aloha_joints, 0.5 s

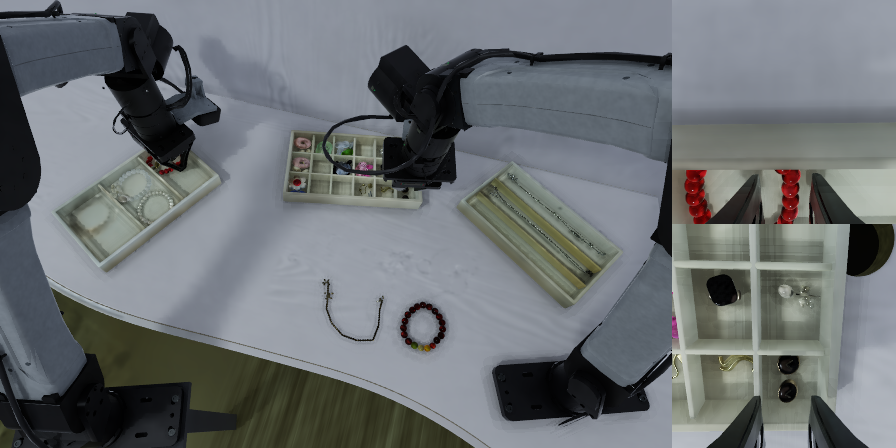R joints 32 108 74 -49 6 38, 319 -128 49, 16 -3 -99, -10 -100 1, 24. L joints -7 123 89 -55 0 39, 403 263 20, 2 0 -100, -72 -70 -2, 25. Camera -22 31 593, 45 -6 -89, -6 -100 3
[-0.121, 2.144, 1.553, -0.958, -0.006, 0.679, 0.26, 0.564, 1.885, 1.284, -0.847, 0.107, 0.657, 0.25]

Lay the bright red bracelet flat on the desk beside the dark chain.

[-0.121, 2.145, 1.542, -0.943, -0.006, 0.679, 0.24, 0.564, 1.885, 1.284, -0.847, 0.107, 0.657, 0.25]
